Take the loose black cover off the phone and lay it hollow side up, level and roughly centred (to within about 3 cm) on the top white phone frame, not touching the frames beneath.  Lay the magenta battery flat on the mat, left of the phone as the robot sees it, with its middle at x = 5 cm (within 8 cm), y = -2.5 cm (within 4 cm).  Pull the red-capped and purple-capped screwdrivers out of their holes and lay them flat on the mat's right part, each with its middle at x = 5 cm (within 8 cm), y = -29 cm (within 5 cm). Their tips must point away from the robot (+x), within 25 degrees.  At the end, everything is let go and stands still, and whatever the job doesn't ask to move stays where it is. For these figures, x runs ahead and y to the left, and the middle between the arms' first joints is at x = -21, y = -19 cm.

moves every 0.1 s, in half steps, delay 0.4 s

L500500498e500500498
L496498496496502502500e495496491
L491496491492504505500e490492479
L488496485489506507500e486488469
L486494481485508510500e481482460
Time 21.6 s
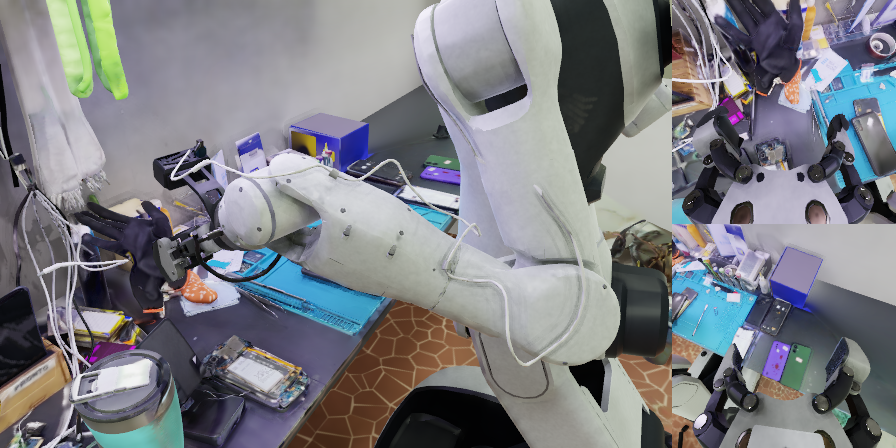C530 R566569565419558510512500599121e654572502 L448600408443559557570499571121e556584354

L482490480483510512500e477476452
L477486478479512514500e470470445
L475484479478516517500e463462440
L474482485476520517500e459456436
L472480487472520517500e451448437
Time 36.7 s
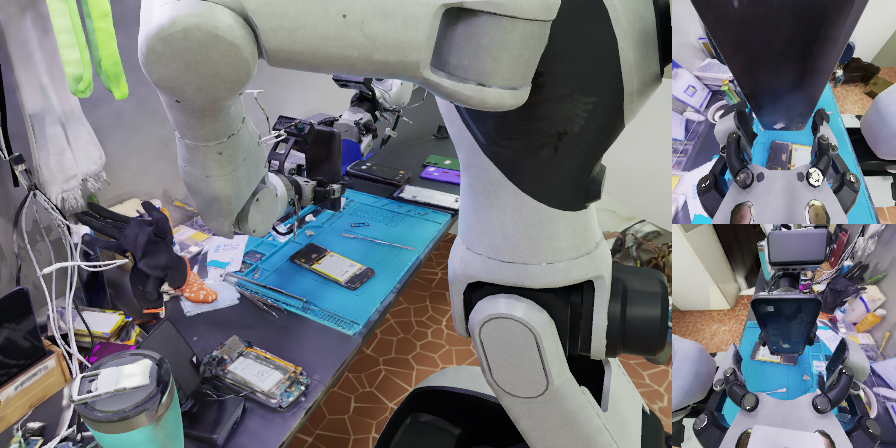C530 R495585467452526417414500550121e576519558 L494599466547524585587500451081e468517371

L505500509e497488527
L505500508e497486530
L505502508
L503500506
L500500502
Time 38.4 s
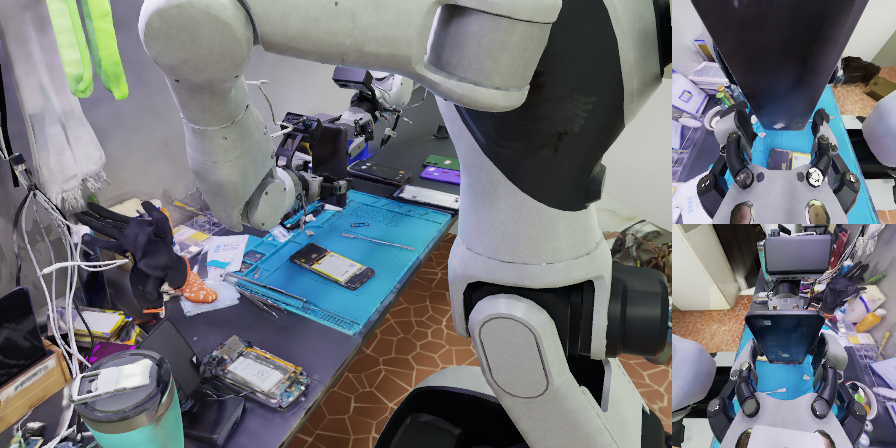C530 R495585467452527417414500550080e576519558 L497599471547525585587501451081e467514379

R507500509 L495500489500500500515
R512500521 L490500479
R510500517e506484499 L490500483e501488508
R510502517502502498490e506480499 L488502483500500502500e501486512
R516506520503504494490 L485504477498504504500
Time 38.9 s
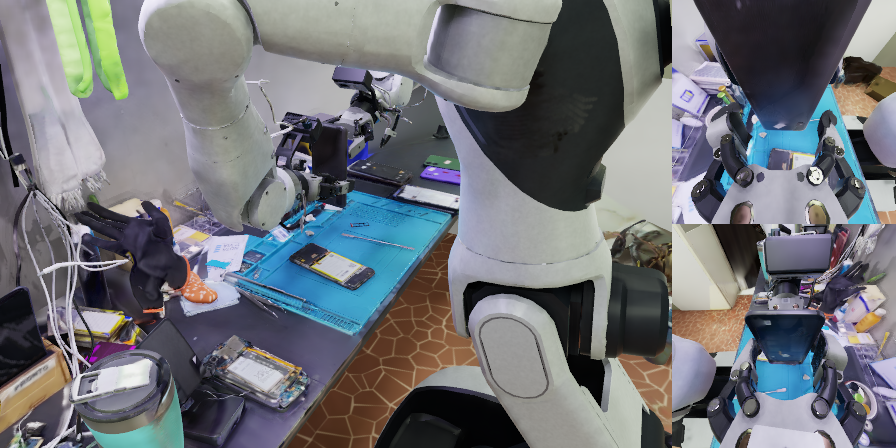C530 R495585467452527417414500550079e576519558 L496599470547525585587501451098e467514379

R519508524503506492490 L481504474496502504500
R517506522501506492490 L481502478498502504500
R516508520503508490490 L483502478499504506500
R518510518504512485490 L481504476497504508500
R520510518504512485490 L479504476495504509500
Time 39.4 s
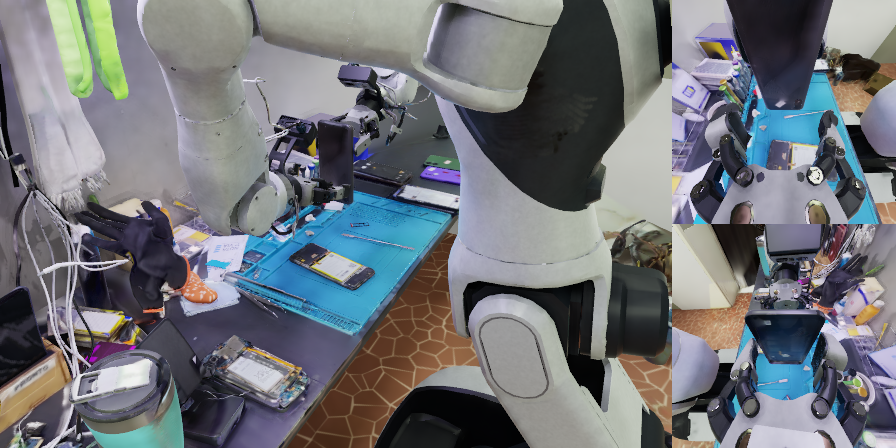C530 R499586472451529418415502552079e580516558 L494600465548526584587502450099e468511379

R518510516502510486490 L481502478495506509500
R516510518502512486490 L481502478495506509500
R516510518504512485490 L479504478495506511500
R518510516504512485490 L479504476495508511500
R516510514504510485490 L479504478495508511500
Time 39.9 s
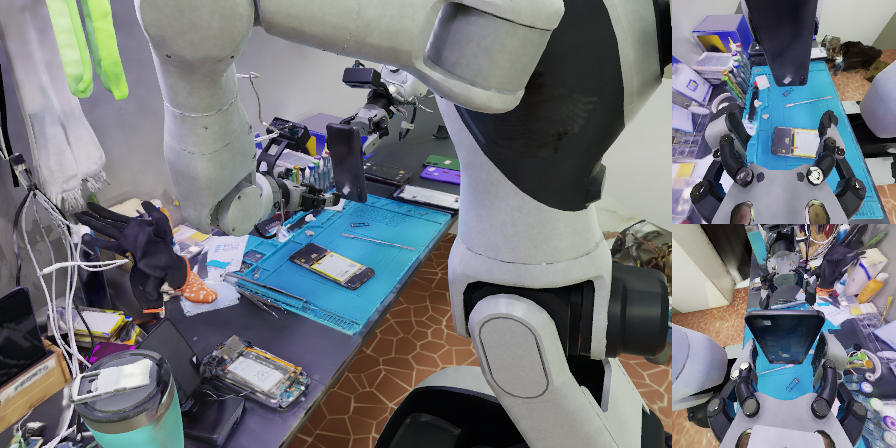C530 R503589477448537423420511559079e587514560 L490600460550531581584506446099e468508377

R518510516504510485490 L479504478495506511500
R516510516504512485490 L481504478495508511500
R516510516504514483490 L481506476495508513500
R516508514504512485490 L482504480495506511500
R516508514505510487490 L482504480495506511500
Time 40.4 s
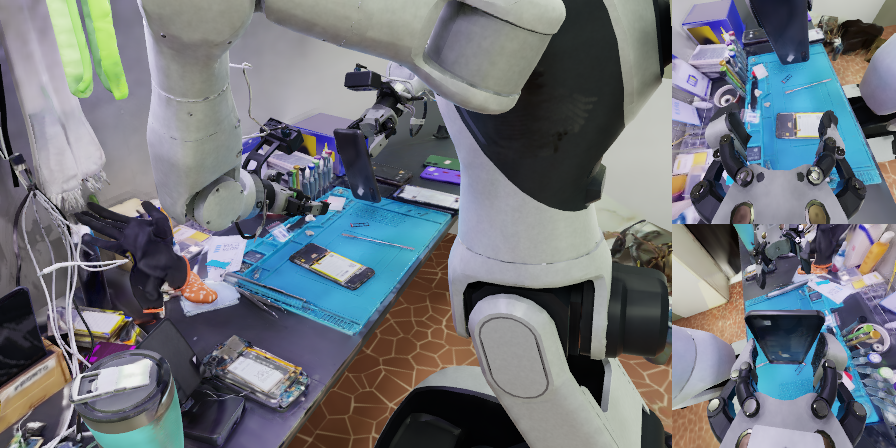C530 R507592481447548430429519567079e592512560 L485601454552540576579511440099e469505376

R516510514504510485490 L481504478493508513500
R516510516504512483490 L479506476493508513500
R516508514502512486490 L479504478495508511500
R515508512502510486490 L481504478493508511500
R516510514504512485490 L481504478493508511500
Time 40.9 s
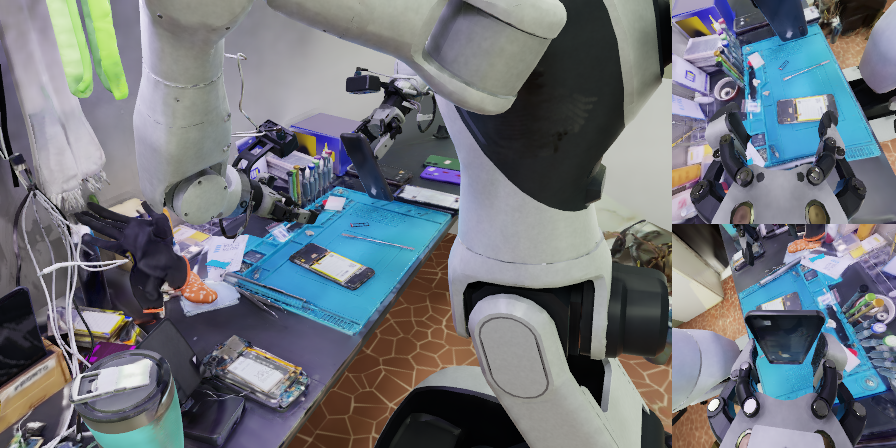C530 R511595485447557437438525575079e596510560 L481602449553547571574515435099e470502376

R516510516506512485490 L479506476493508513500
R515508512504510485490 L481506478495508513500
R513508513504510485490 L482504480495508513500
R516510514504512485490 L481504478493508513500
R516510514504512485490 L479506476493508513500
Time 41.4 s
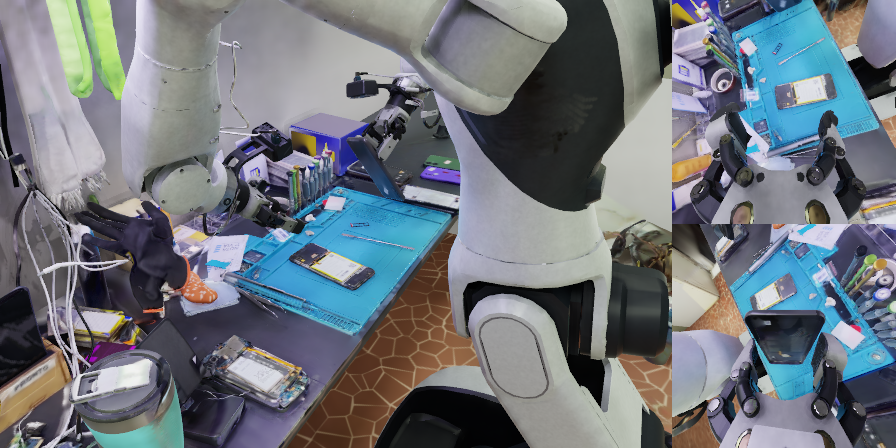C530 R516599489450568446452530582079e600508560 L476604443552557563566519428099e471498377

R515508512504510485490 L481504478495508511500
R513508513504510485490 L481504478493508511500
R515510512504512485490 L479504478493508513500
R516510514504512483490 L479506476494510515500
R515510512502510486490 L481506478495508513500
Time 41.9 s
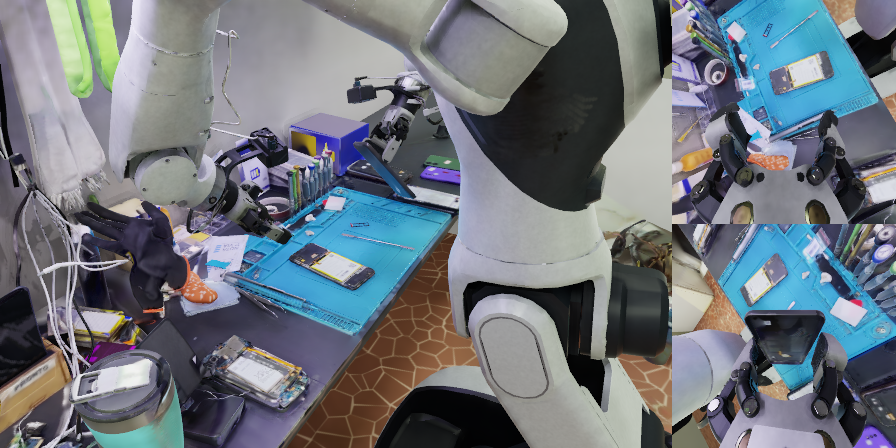C530 R519601493454576453465533588079e601507559 L473605438551565556559522422099e472495378

R512508513505510487490 L481504478495508511500
R514510515504510483490 L479504476493508513500
R516510514504510483490 L479504478493508513500
R512508517507512487490 L484504480493508511500
R512508515504510485490 L483506478493508513500
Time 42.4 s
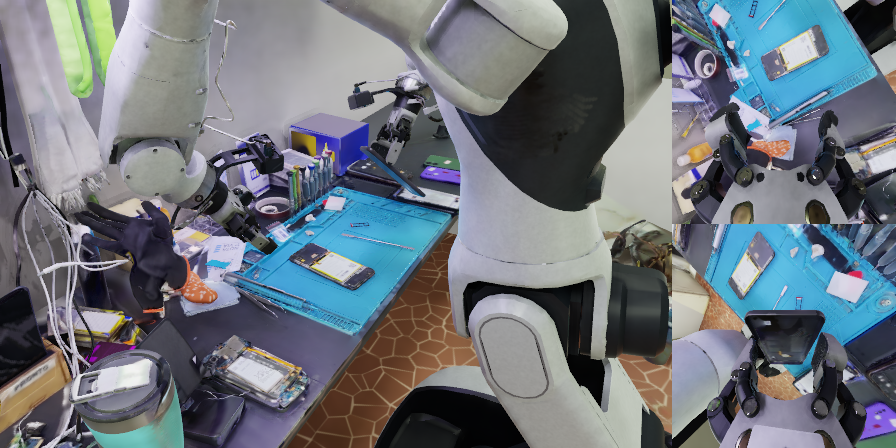C530 R524604496462584461480534592079e600505559 L468606432547574548549523416099e473492379

R515508512504510483490 L481504476493510513500
R514512517506512485490 L483504476493510513500
R513510513504510485490 L484504480495508511500
R516510514504510485490 L483504478495508511500
R516510516504512485490 L483506476493508513500
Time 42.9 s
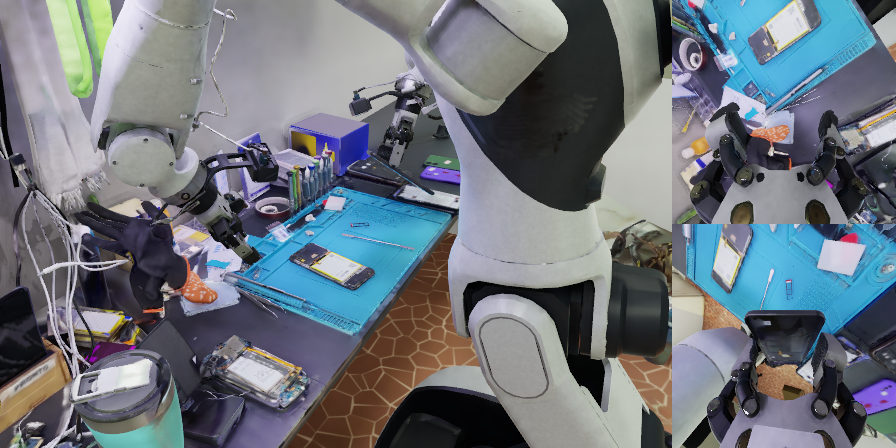C530 R528607500471590468494532595079e597503558 L463607426542582540540523411099e475489380

R516512514504512483490 L481504476493508513500
R514512515504510485490 L486504479495508511500
R514512515504510485490 L483504478495508511500
R518512514504512483490 L485506476493510511500
R518512516504512483490 L483506476493510513500
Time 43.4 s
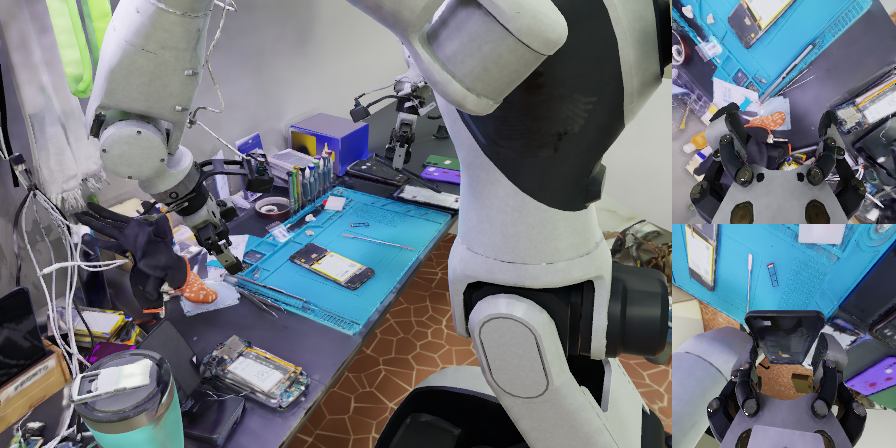C530 R532610504481595474509528596079e594502557 L458608420535588532530522407099e476487381

R516510514504510485490 L486504479495508511500
R514510517504510485490 L486504479495508511500
R516512516504512483490 L483504478493508511500
R518514518504512483490 L483504476493508511500
R518512514504510485490 L485504477495508511500e503496494
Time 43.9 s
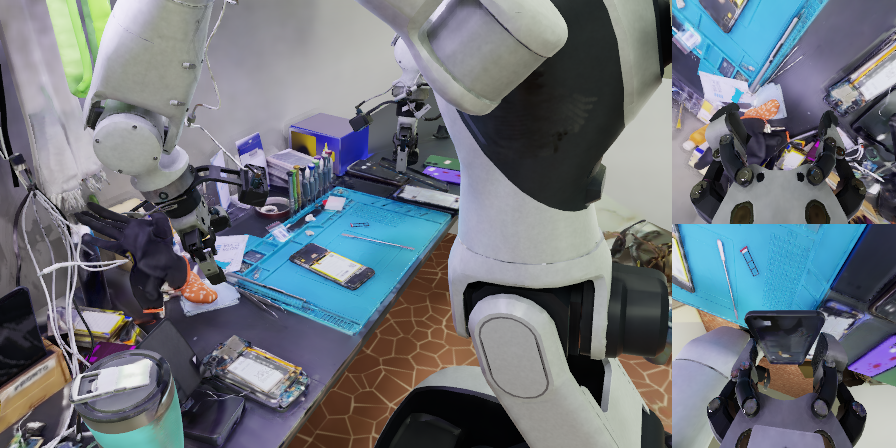C530 R536613508493598479522522595079e590501557 L454609415528593525519520404099e477485382

R518514516504510485490 L485504477495508511500e503496492
R518516516504510485490 L485504477495508511500
R518516518504512485490 L483506478493508511500
R520514516504510485490 L485506477493508511500
R518518516503508488490 L485504477495508511500
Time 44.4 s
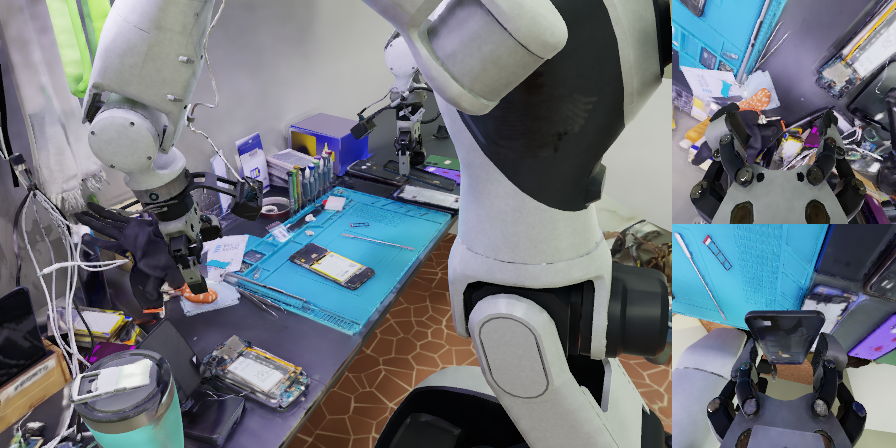C530 R541616512505598483534515593079e587501556 L449610409520596518510517402099e478483383

R518520516503508490490 L485504477495508511500
R518522516503508490490 L485504477495506511500
R516520514503508490490 L487504477495506509500
R511512509501504494490e483496494 L494504485496504504500
R509512507502502496490e485496494 L493502489496504504500
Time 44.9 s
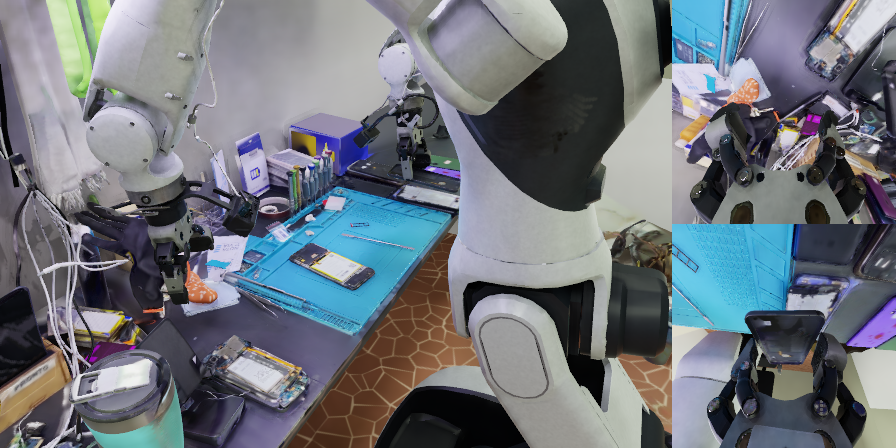C530 R545620516515598485543507590079e583503556 L444611404511599512501512401099e479482383

R507516511 L490504485497506506500
R509518509502502496490 L490504483497506506500
R509516507 L492504485497504506500
R507514507502502498490 L492504487497504506500
R507514507 L495502489496504504500
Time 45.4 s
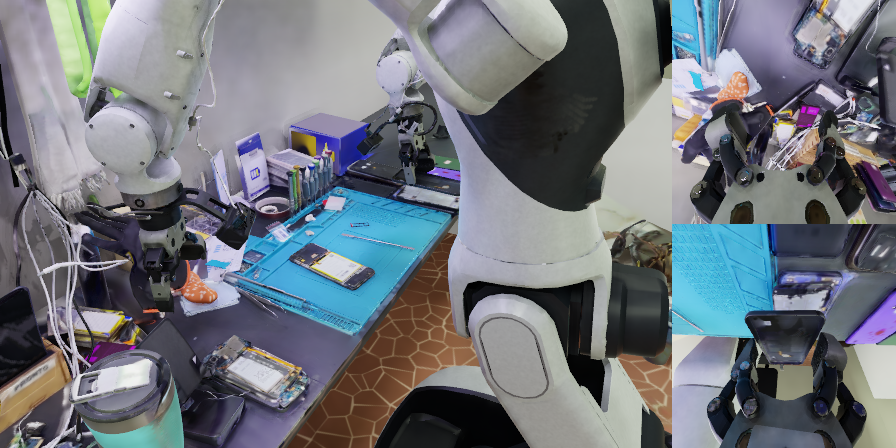C530 R548624518520597486547503588079e580504555 L441612400504600508495509400099e479482384

R507510507500502498490 L495502491
R505510506 L495502491498502502500
R503510506e490500497 L495502489498504504500
R504510504e490500497 L495504491
R505510506 L497504492498502502500
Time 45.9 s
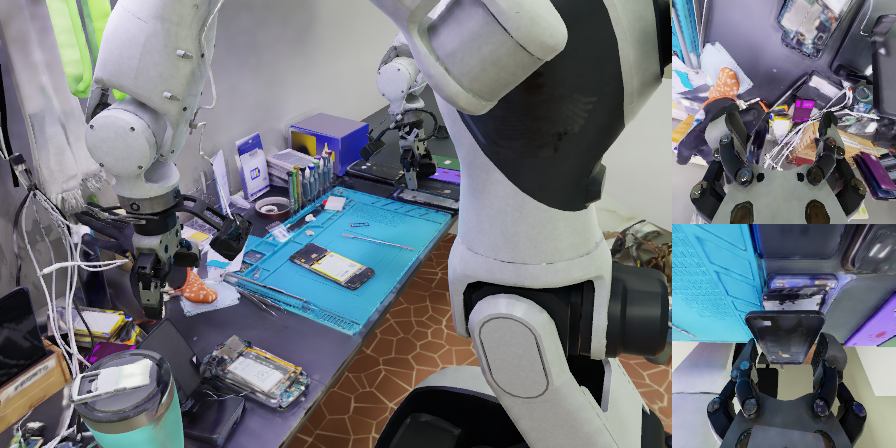C530 R549627520522597486549501587079e579506556 L439613396499600506491505401099e479481384

R502508504 L495502492
R502508504 L499504490498502502500
R502508504 L499504490498502504500
R502510504 L499504492498502502500
R502510504 L497502492498502502500
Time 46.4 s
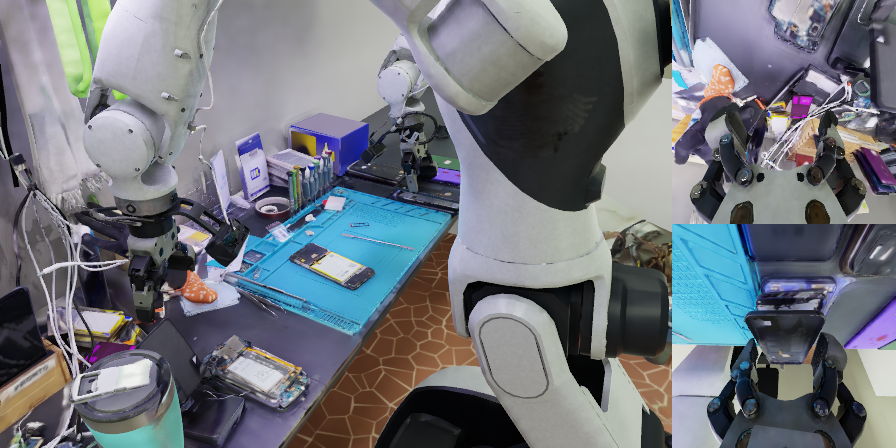C530 R550629520522596486549502587079e577506555 L437613395496600505489504401099e479481384

R503508506 L495502492498502502500
R503508506 L497502490498502502500
R502508504 L497504492498502502500
R502510504 L497504492498502502500
R502506504 L499504494
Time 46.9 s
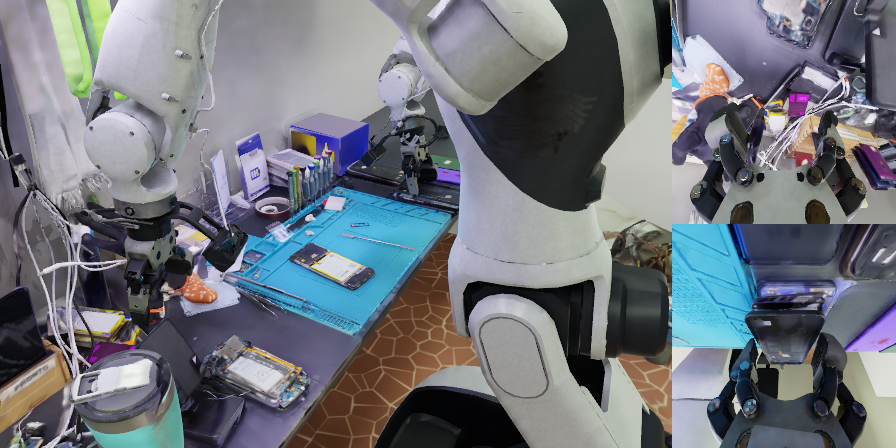C530 R551631521522596486549502587079e577507556 L436613393493600503487503401099e479481384

R502504502 L504504496
L504502498
L504502498
L504502498
L504502498
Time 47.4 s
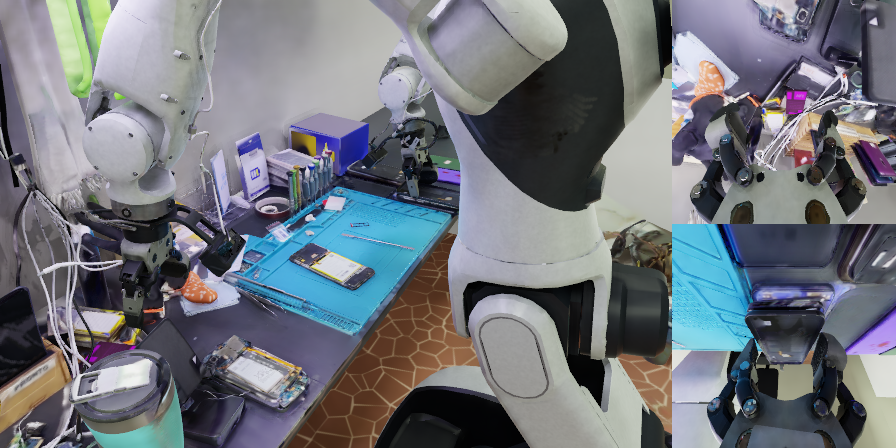C530 R551633522522596486549501587079e577508556 L434613392491600503485501401099e479481384

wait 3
L487516491501502506466
L474532485501502512466
L467546478502500516478
L465550478502500516495
L472544481501500512500
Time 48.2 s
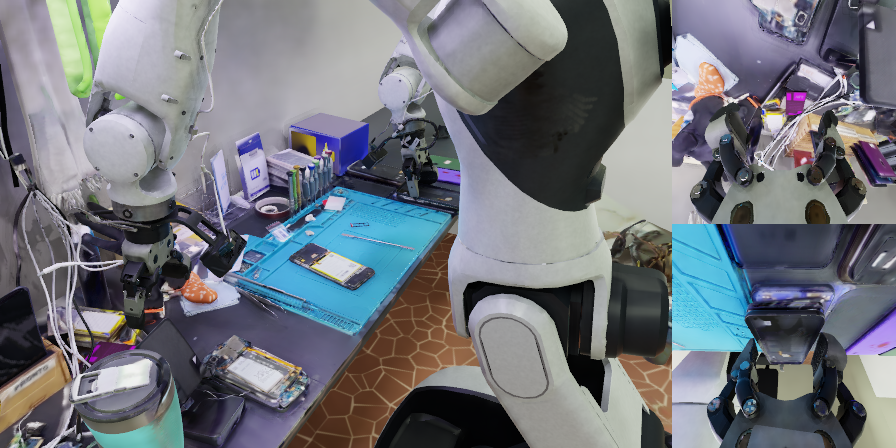C530 R551633522522596486549501587079e577508556 L435613391492600502485501401099e479481384

L477538491501500508500
L483532496503500506500
L488528497
L490524497500500504500
L492514501
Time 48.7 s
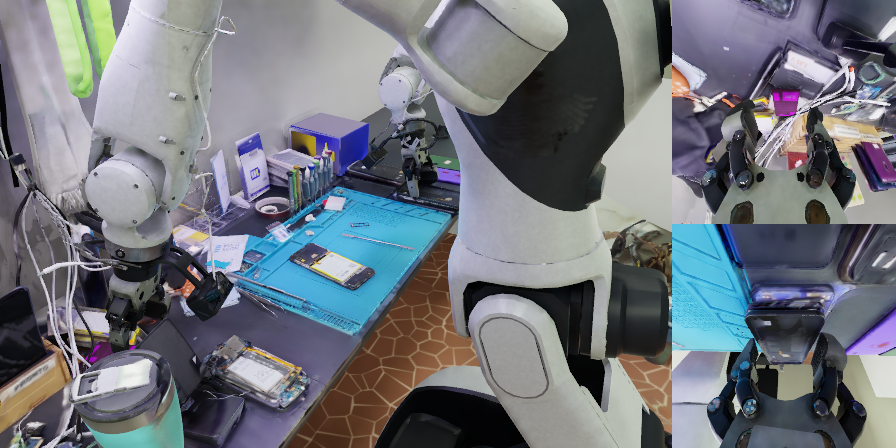C530 R551633522522596486549501587079e577508556 L426624386478597504484500401066e474490383

L496512502
L494510501
L494512501
L494512503
L494508503
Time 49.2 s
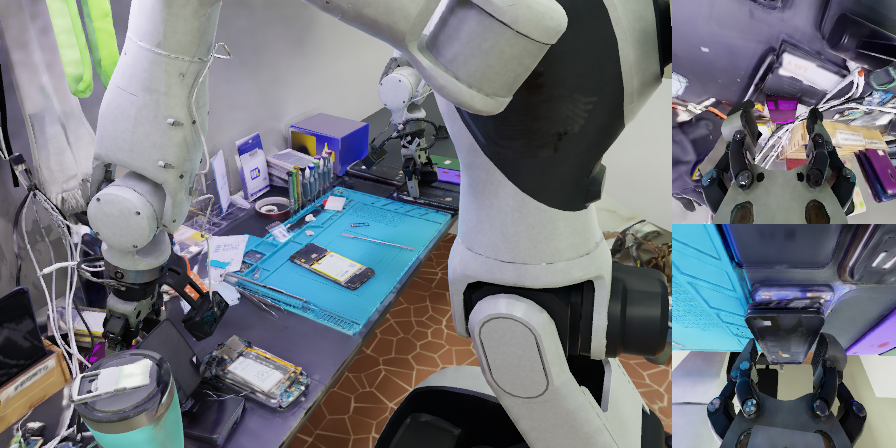C530 R551633522522596486549501587079e577508556 L424630386475597505483500401066e471496383

L494508503
L496510502
L498506504
hold
L496500502
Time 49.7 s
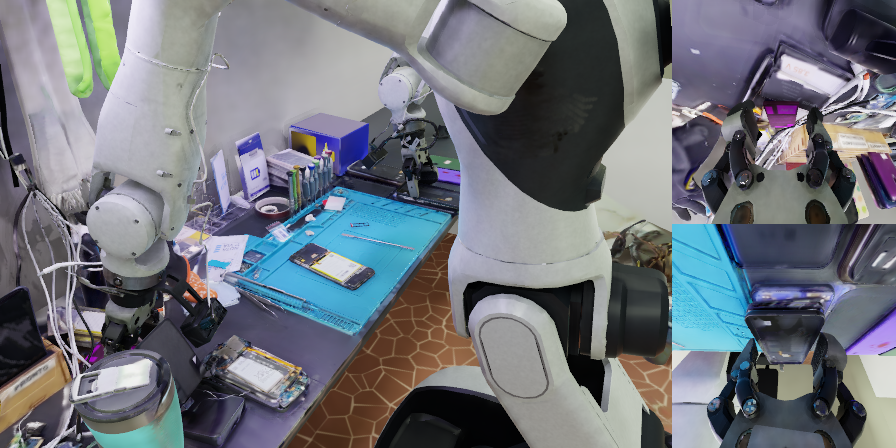C530 R551633522522596486549501587079e577508556 L423633386475597504483500401066e470498383

L496500502
hold
hold
hold
hold
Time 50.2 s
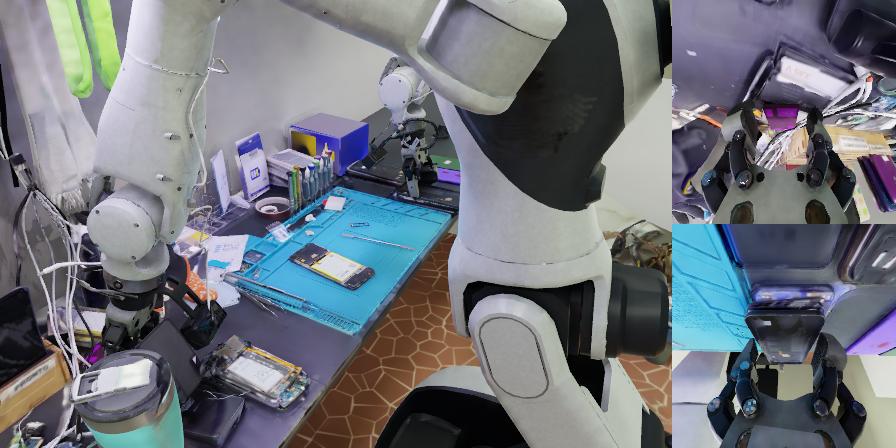C530 R551633522522596486549501587079e577508556 L423634386475597504483500401066e470499383

R500500500500500500518 L500500500500500500467
R500500500500500500518 L500500500500500500466
R500500500500500500514 L500500500500500500479
L500500500500500500489
L500500500500500500489
L500500500500500500489
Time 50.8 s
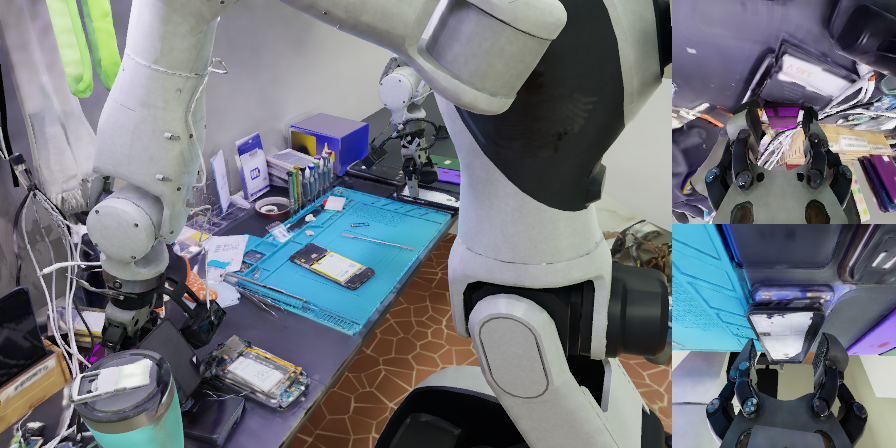C530 R551633522522596486549501587087e577508556 L422634386475597505483500401050e470500383

hold
R494490505 L504498500
R487482508 L510496499
R477480509500496504500 L512496497
R473480507499492508500 L509496495
R474480505499490510500 L509496495
R475480507499488510500 L510494497
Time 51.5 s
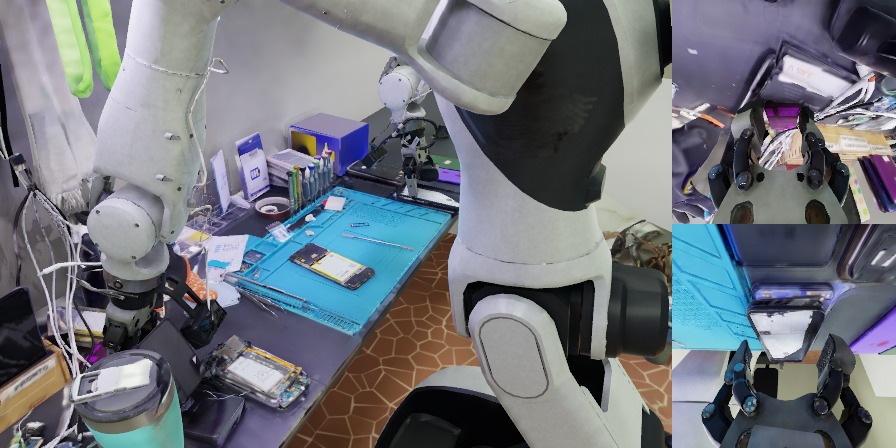C530 R551632522523596486549501587096e577508556 L423634386475597505483501401044e470499383

R484486504499492506500 L508496497
R484488504497492508500 L508492499
R480486502495486513500 L512488501
R476482505498484514500 L515486504
R480484504497488510500 L511490505
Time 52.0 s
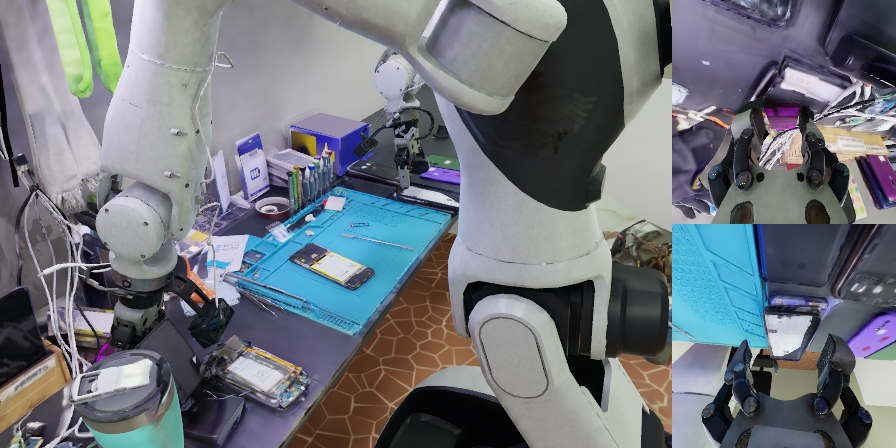C530 R545628523517598486542505591096e578504555 L426633386475597505484501401044e471498383

R472482503496482517500 L513482511
R462476506495474523500 L518472516
R460472506495474525500 L523468522
R461472508495474525500 L523468522
R460474506493472525500 L523468522
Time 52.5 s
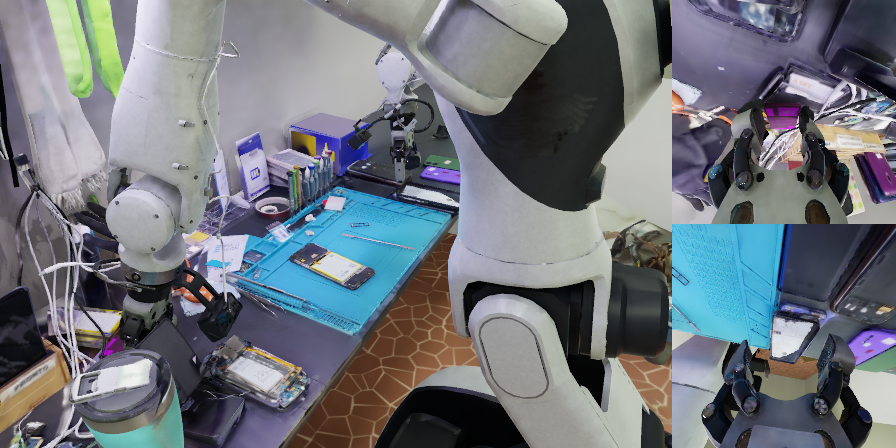C530 R540624524508598484529513595096e581501555 L429631387475597505484501401044e472495383

R461474508493472527500 L521468522
R461474510495474527500 L521468522
R461474508495474525500 L523468522
R459474509495474525500 L523466522
R459474509493474525500 L521466522
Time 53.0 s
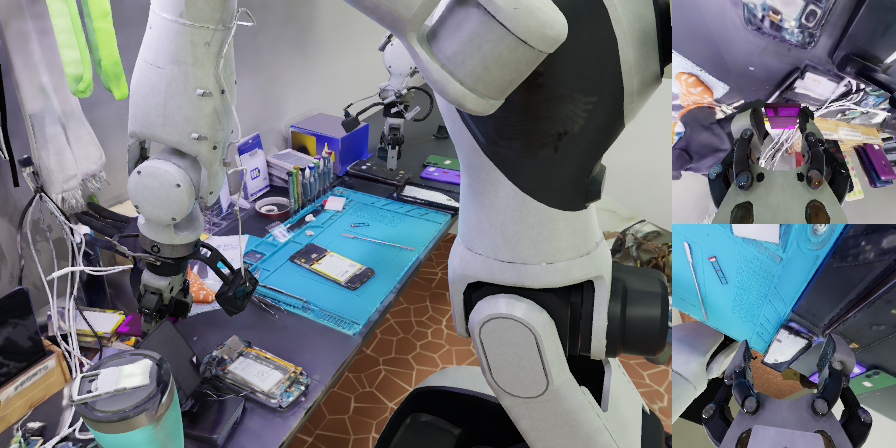C530 R530618525490597478498522597096e587499555 L435623392475597505484501401044e476487384

R459474509493474527500 L521464524
R459474511495474527500 L523464524
R461474508495474525500 L523466522
R460474506493474525500 L523466522
R459476509493474525500 L523466522
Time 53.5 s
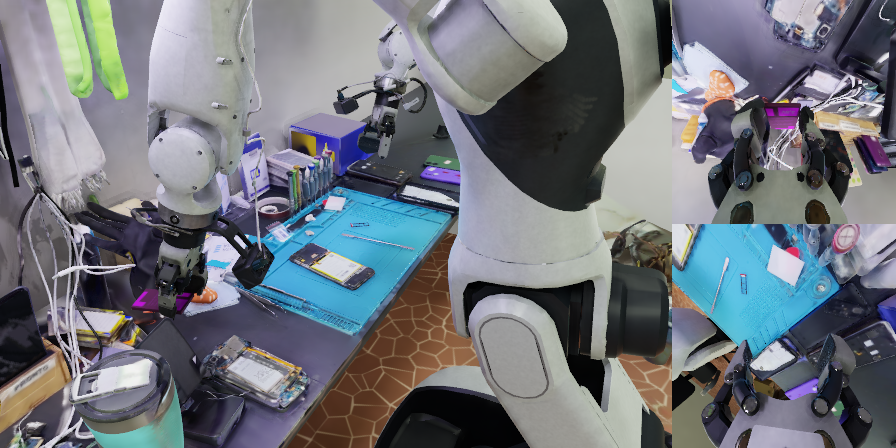C530 R520611526475591467468524591096e592500556 L440616397475597505484500401044e480480385

R459476509495474525500 L523466522
R459474509495474525500 L522466520
R459474509493472525500 L523466522
R457474509493472527500 L523466522
R455476509493474527500 L523466522
